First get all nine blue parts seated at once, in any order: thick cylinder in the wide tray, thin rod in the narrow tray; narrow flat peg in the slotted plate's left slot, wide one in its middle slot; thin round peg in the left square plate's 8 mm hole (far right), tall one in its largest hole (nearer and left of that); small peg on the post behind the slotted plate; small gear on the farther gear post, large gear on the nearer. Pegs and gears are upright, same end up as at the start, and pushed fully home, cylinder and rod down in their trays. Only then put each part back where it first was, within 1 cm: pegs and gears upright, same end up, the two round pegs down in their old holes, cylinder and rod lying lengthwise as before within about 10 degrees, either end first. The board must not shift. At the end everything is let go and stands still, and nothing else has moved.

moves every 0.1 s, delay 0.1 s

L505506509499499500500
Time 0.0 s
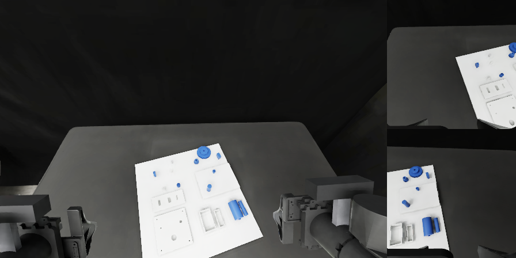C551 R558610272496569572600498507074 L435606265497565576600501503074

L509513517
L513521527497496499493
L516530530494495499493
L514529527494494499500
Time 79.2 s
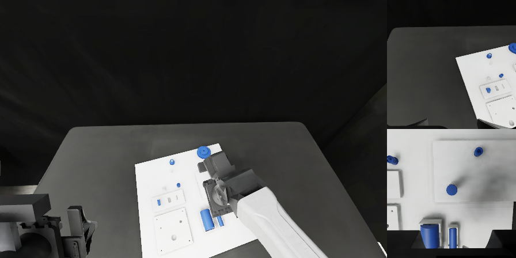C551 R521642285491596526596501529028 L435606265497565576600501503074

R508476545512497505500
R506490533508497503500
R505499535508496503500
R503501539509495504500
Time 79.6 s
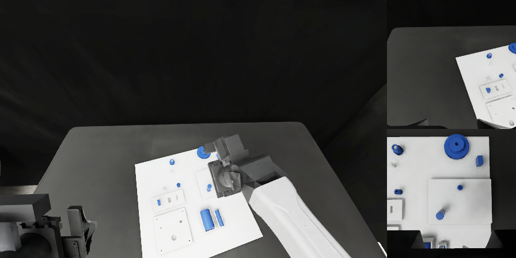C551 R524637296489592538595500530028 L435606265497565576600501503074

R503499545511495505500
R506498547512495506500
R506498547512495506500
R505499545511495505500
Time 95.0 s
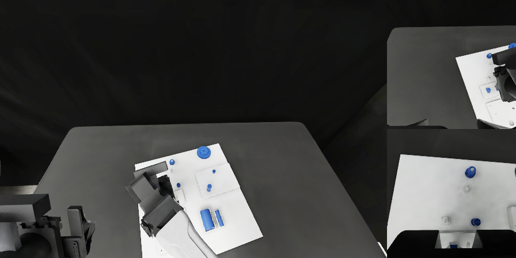C551 R477653294492579561595487529008 L435606265497565576600501503074

R500502501
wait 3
R501500501
R502499501
R504500501
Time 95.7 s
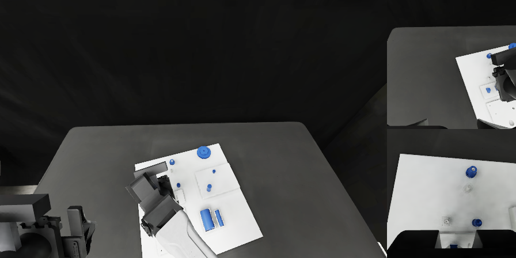C551 R477654294492579561595487529008 L435606265497565576600501503074

R505500501499501499492
R504500500
R502500500
R502502499
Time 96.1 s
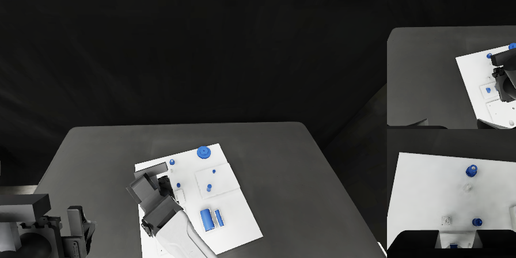C551 R477655294492579561595487529008 L435606265497565576600501503074

R502504499499500499492
R502504499
R502503500
R503503500
R503503500
R502503500
R502503499
R502503499
R502503499
R502503499
R501503499
R501503499
R501503499
R501503499
R501503499
R501503499
R501503499
R501502499
R498503500
R496503500500500500492
R494502501
R494503502
R494503503
R492502503
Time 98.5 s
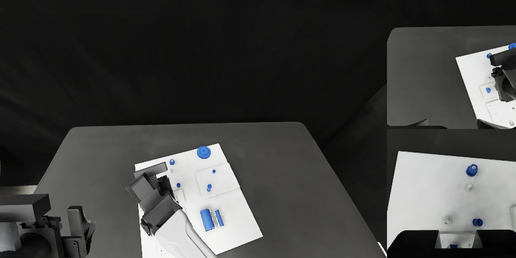C551 R477655294494579561595485529009 L435606265497565576600501503074

R493502502502500504492
R495502501503500508492
R497502499503500510492
R496502497503499512492
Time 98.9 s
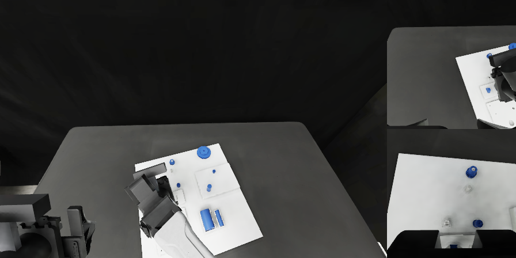C551 R477655294492577564595486528008 L435606265497565576600501503074

R496502496501499512492
R497502496500499512492
R498502495499498511492
R499502495498498511492
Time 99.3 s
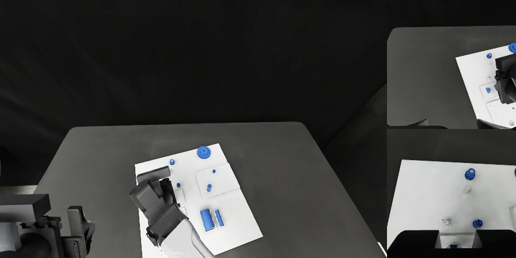C551 R477655294487572568596491527008 L435606265497565576600501503074

R499502495497498509492
R499502495497498507492
R498502495497498506492
R498502495497498505492
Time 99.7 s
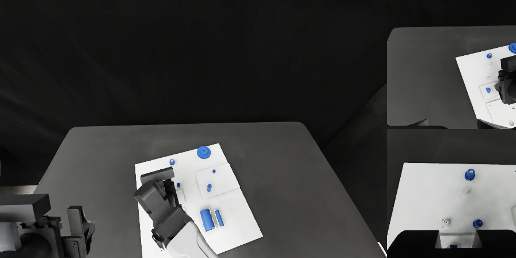C551 R477655294484571568596495528008 L435606265497565576600501503074

R498502495497498505492
R498502495497498505492
R498502495497499504492
R498502495497499504492
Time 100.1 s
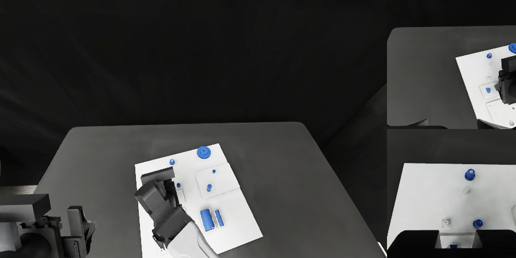C551 R477655294484571568596495528008 L435606265497565576600501503074

R498501495497499504492
R498490497499499505492
R497479500502499505492
R497468502504500506492
R497458503507500506492
R496459503504500502492
R495460501500499499492
R492460505499499497492
R491468507499499495492
R491479509502499497492
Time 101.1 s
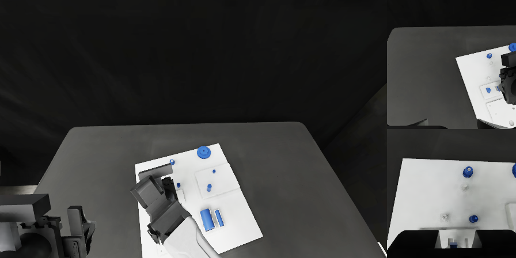C551 R479651292490579561595490528009 L435606265497565576600501503074

R490483510504499500492
R491483508505499502492
R492486508505499502492
R492488507504499502492
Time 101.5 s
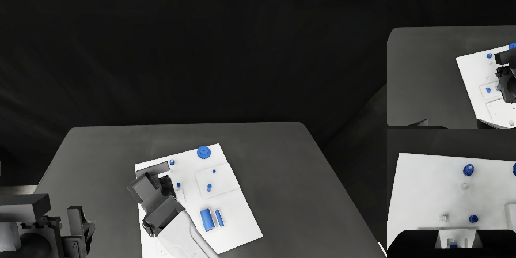C551 R478652293492580560595488529009 L435606265497565576600501503074

R492491507504499502492
R493494506503499501492
R493496505
R493495505
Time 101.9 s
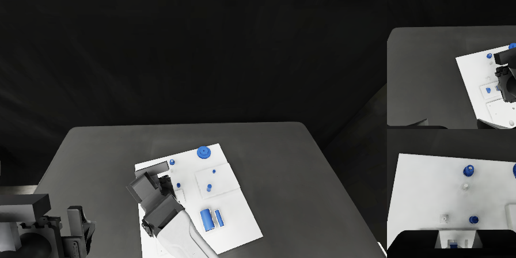C551 R478652293493579560595487529008 L435606265497565576600501503074

R494495505
R494495505
R494495505
R494495505
R494495504
R494495504
R494495505
R494489505503499503492
R494484505504499504492
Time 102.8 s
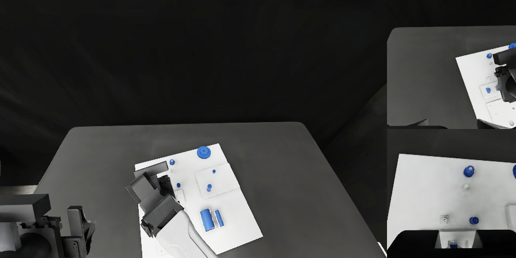C551 R478652294493579561595486529008 L435606265497565576600501503074

R494477505504500505492
R494469504505500505492
R494470504505500505492
R494470504505500505492
R494470504505500505492
R494470505505500505492
R494470504505500505492
R494470504505500505492
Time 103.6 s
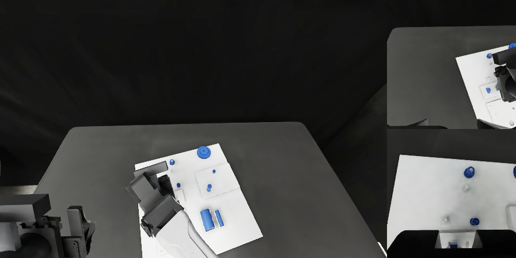C551 R477652294493579561595487529008 L435606265497565576600501503074

R495471504505500505492
R495473503505500505492
R496475503504500504492
R497480502503500504492
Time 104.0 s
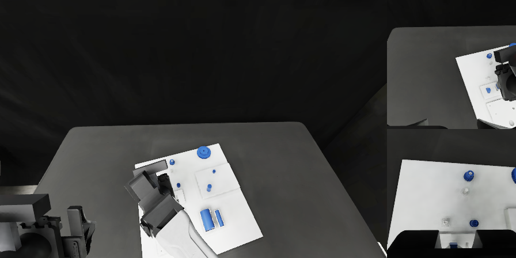C551 R476648295491577563595488529008 L435606265497565576600501503074

R498488501502500502492
R500498500
R500504499
R500505499
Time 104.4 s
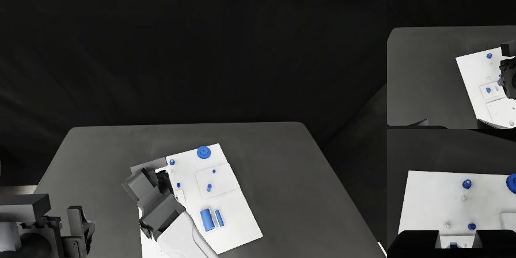C551 R476644295489575565595490528008 L435606265497565576600501503074

R500505499
R500505500
R501505500
R501505500
R501505500
R501505500
R501505500
R501505500
R501504500
R501504500
R501504500
R501505500498500499492
R502506500496500498492
R502507501495500498492
R500508502494500499492
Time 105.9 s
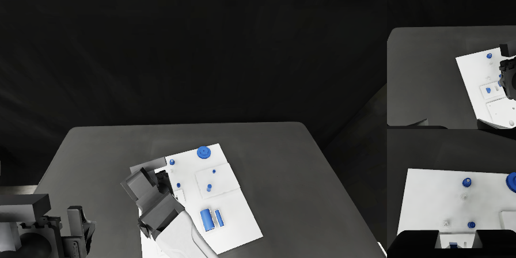C551 R476644294490577563595488529008 L435606265497565576600501503074

R499508501494500499492
R500508502494501500492
R501511502495501500492
R502513502496501500492
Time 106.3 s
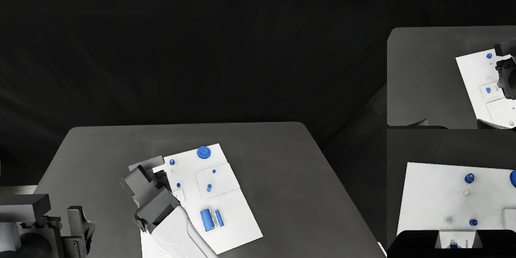C551 R475645294492581559595488530008 L435606265497565576600501503074

R503514502496501499492
R503512501497501499492
R503511502
R503511502498501500492
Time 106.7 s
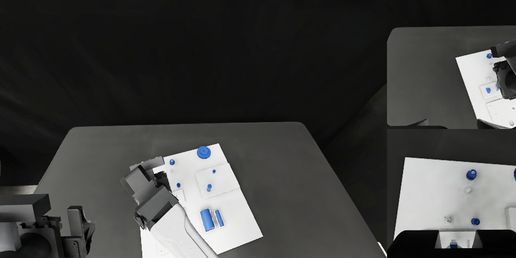C551 R476648294493582557595487530008 L435606265497565576600501503074

R504513502
R504515502497501499492
R504515501497501499492
R504514501497501499492
R504509501
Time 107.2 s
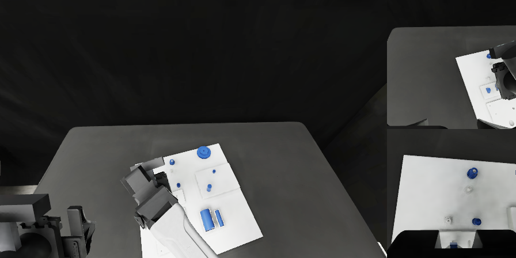C551 R476650294494583556594487530008 L435606265497565576600501503074

R503506502
R503505502
R503505502
R503505501
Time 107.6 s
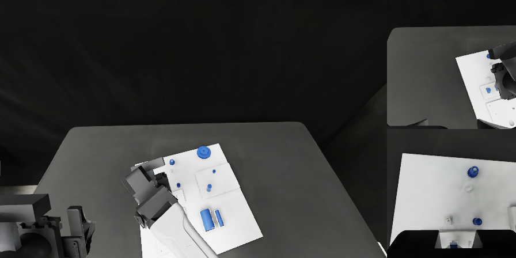C551 R476651294494583555595487530008 L435606265497565576600501503074

R502503501
hold
hold
hold
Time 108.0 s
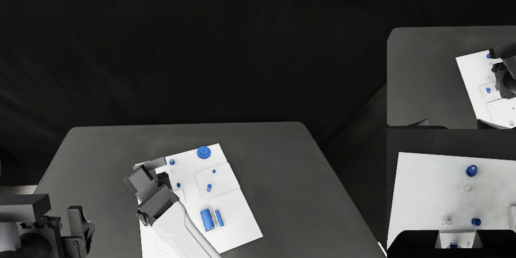C551 R476652294494584555595487529008 L435606265497565576600501503074

R500502500
R501504500
R501506499499500499492
R501507499
R501509499
R501508499499500499492
R501506499
R501505499
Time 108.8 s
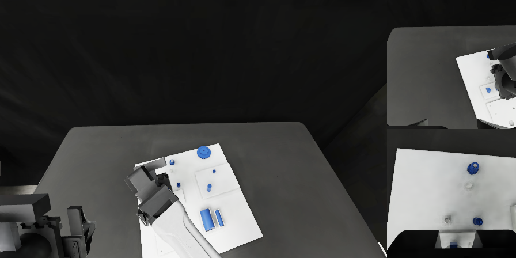C551 R477654294495584554595487529008 L435606265497565576600501503074

R501504500
R501503500
R501503500
R501503500
R501503500
R501503499
R501503499
R501503499
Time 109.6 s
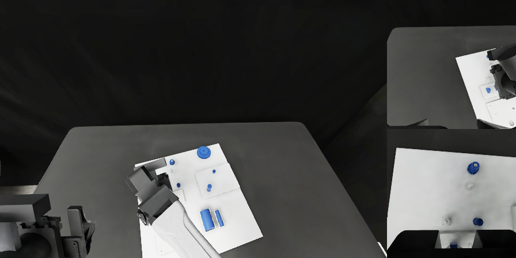C551 R476654294495584554595487529008 L435606265497565576600501503074

R501503498
R502503498
R501503498
R501503498
R503502498
R504502497
R505502497
R506502496
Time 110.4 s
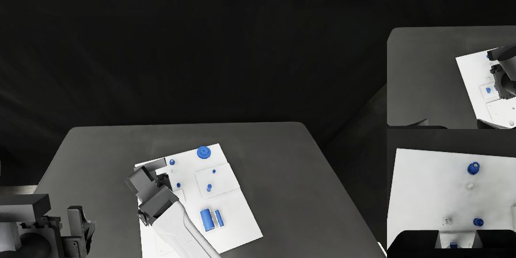C551 R476654294494584555595487529008 L435606265497565576600501503074

R505504496
R505506495498500498492
R505507495497500497492
R505509495497500497492
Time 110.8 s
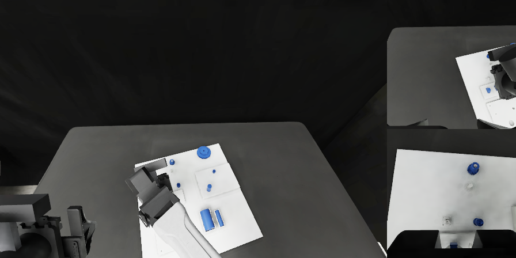C551 R476654294494583555595488529008 L435606265497565576600501503074

R505508495497500497492
R505509495497500497492
R505508495497500497492
R505508495497500497492
R505509495497500497492
R505508495497500497492
R505508495497500497492
R505508495497500497492
R506506495498500497492
R506504495498500498492
R507502495
R507500494
R507497494499500498492
R508495494
R508499494
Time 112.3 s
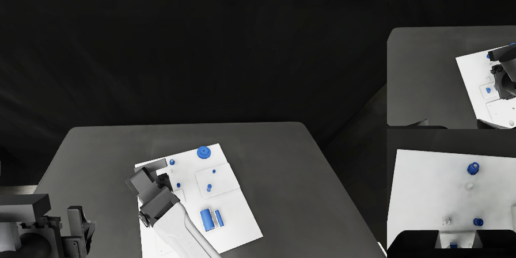C551 R477654294494583555595488529008 L435606265497565576600501503074

R507501495
R506500495
R506503494498500497492
R506506494497500497492
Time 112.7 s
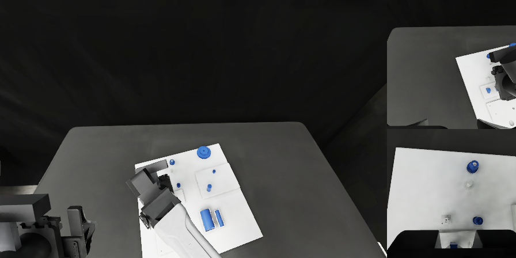C551 R477655294494583555595488529008 L435606265497565576600501503074

R506507494497500497492
R506507494497500497492
R506507494497500497492
R506507494497500497492
R506507494497500497492
R505506495497500497492
R505506495497500497492
R505506495498500497492
R505506496498500497492
R500506498498499498492
R496506500
R495506500
R494506500
R492506501
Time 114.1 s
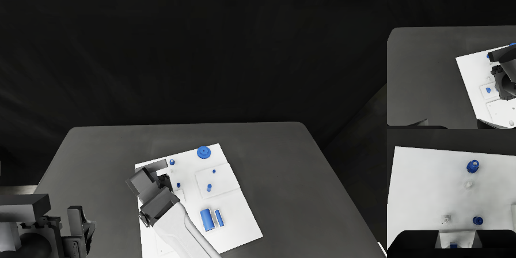C551 R477655294495584554595487529008 L435606265497565576600501503074

R491506501
R490506501
R491506501502499503492
R493506500503499506492
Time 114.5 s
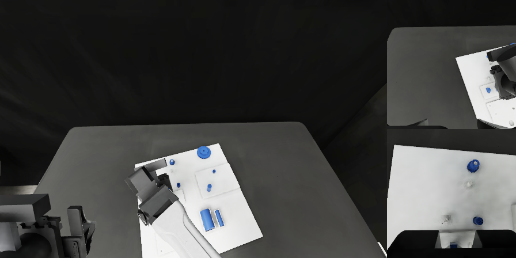C551 R477655294495584554595487529008 L435606265497565576600501503074

R495506498503499508492
R496506495502499509492
R497506495501499509492
R498506494500499509492
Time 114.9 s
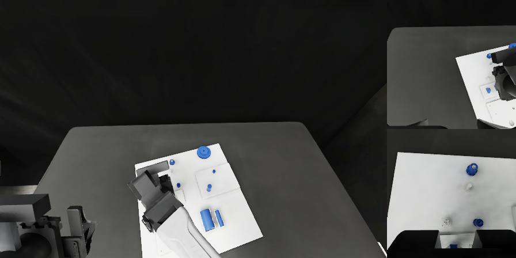C551 R477655294490580560596491528008 L435606265497565576600501503074

R498506494498499508492
R499506494498498508492
R499506494498498506492
R498506494497498504492
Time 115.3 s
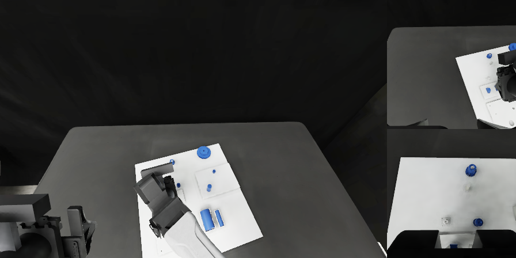C551 R477655294484578561596497528008 L435606265497565576600501503074

R498506494497498502492
R498506494497498502492
R498506494497499502492
R498506494497499501492
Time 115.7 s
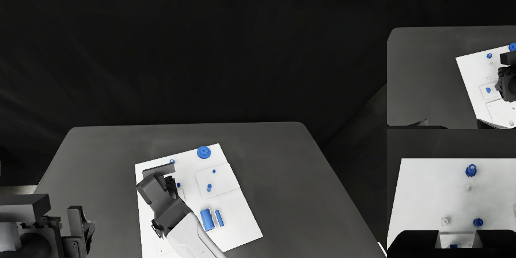C551 R477655294484577561596498528008 L435606265497565576600501503074

R498506495497499501492
R498506495497498501492
R497492498500499502492
R497477501504499503492
R497478501504499503522
R497479501503499503522
R496479501503499503520
R494475505505499505500
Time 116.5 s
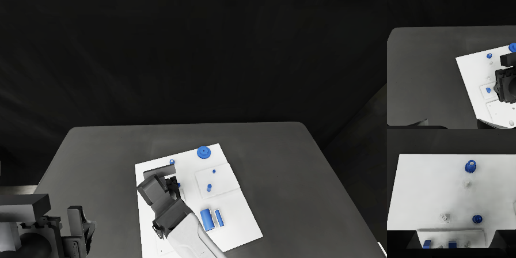C551 R478656293485579559596497528031 L435606265497565576600501503074

R493474506505499505500
R492473506506499505500
R492473507506500505500
R493474507506500505500
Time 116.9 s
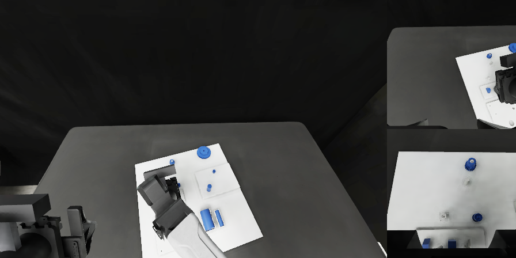C551 R478656293484579560596498528031 L435606265497565576600501503074

R494478505505500504500
R496486503503500502500
R497495501
R498501501
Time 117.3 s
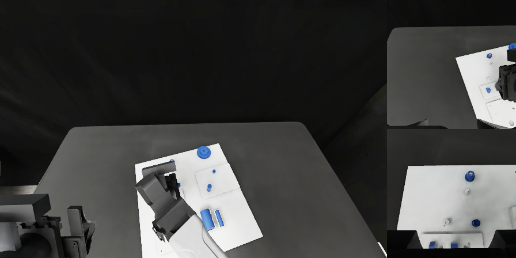C551 R477650294481575563596500528031 L435606265497565576600501503074

R498501501
R499501502
R499501502
R500501501
R500503500
R501505500
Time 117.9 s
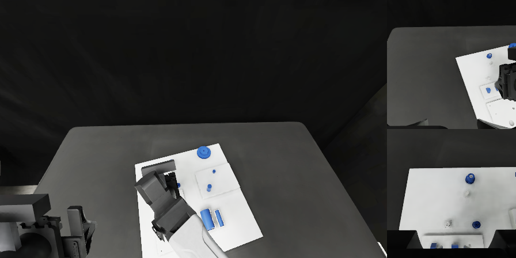C551 R476649294481575563596501528031 L435606265497565576600501503074

R501504500
R502505500
R502505500
R502506500
R501505499
R501505499
R501505499
R501505500
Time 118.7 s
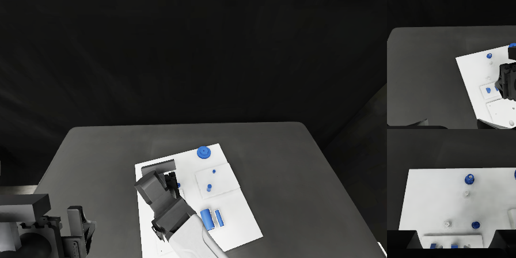C551 R477649295481575564596500528031 L435606265497565576600501503074

R500505499
R500504499
hold
hold
hold
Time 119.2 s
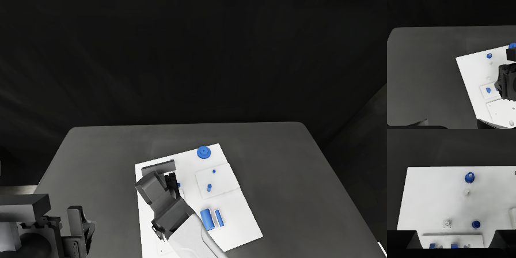C551 R477650295482575563596500528031 L435606265497565576600501503074

R500494500501500501500
R499488501502500502500
R499480501503500503500
R499472501504500505500
R503468505504498504500
R507464509503496504500
R513468514501490503500
R518472521501486503500
R517482520500482502500
R512490514499481501500
